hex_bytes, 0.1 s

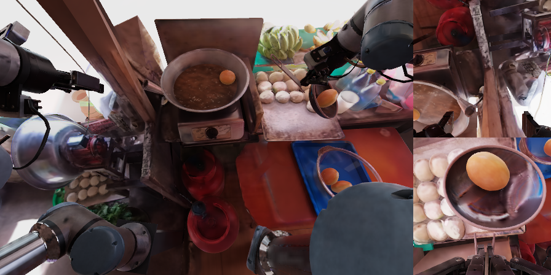R 315 469 454, -18 97 17, -16 14 -98, 6. L -332 332 328, 8 87 49, -99 3 12, 88. Camera 759, -5 88 47, 100 5 0

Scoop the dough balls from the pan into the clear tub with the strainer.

9408FD8277F87E87EAFFD800800800800800800000
